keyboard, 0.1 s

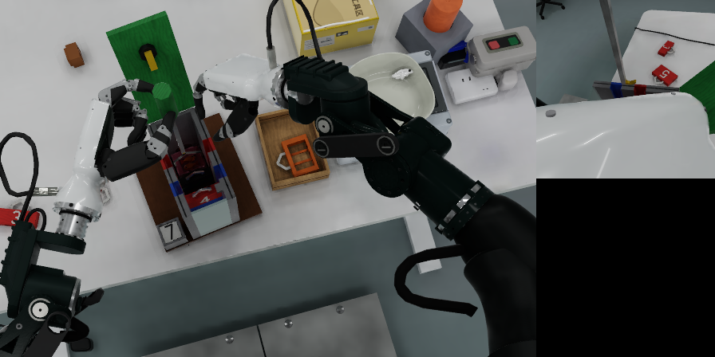R -82 882 345, -63 59 -49, -54 12 83, 34, tips -27 122 160, -32 178 178, -33 125 126, -53 131 115, -72 137 105. L -119 733 314, 89 -21 41, -42 0 91, 20, tips 30 120 194, 31 178 204, 39 130 153, 60 135 147, 81 139 140. Camera 1118, 0 96 29, 100 0 0

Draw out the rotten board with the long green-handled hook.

R> r7 s1 k2 e1 j3 z7 thumb 0 -1 0 L> x20
